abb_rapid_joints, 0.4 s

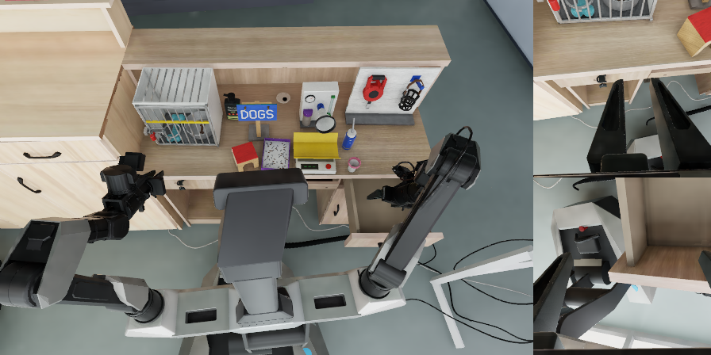R joints -36 118 -39 4 27 -22, 238 -425 73, 23 32 -92, -21 -91 -36, 94. L joints -11 81 -21 -33 0 0, 315 266 265, 82 -18 -55, -19 -98 4, 20. Camera -109 -16 997, 46 -3 -89, -10 -100 -2
T_ROB_R: MoveAbsJ [-36.0,117.9,-38.9,4.4,27.2,-22.0], vmax, fine, tool0;
T_ROB_R: g_MoveTo 94.0;
T_ROB_L: MoveAbsJ [-11.1,80.5,-21.1,-33.1,0.0,0.1], vmax, fine, tool0;
T_ROB_L: g_MoveTo 19.5;

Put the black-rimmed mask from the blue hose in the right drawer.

T_ROB_R: MoveAbsJ [-30.5,118.3,-49.7,13.1,32.3,-13.8], vmax, fine, tool0;
T_ROB_R: g_MoveTo 94.4;
T_ROB_L: g_MoveTo 19.9;
